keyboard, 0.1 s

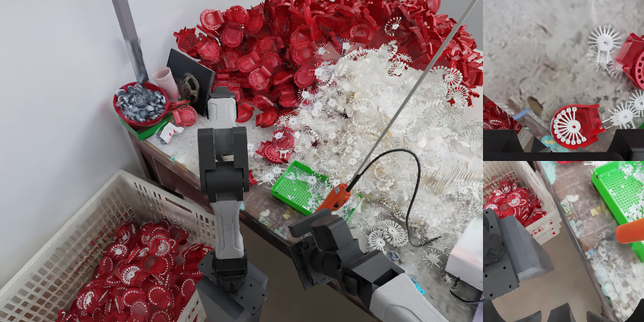R 166 745 265, -25 83 49, 89 0 46, 55. L -33 769 608, 6 98 20, 99 -8 11, 33. Camera 1302, 0 78 63, 100 0 0

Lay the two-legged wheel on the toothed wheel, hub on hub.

L> d23 f3 w2 q4 l1
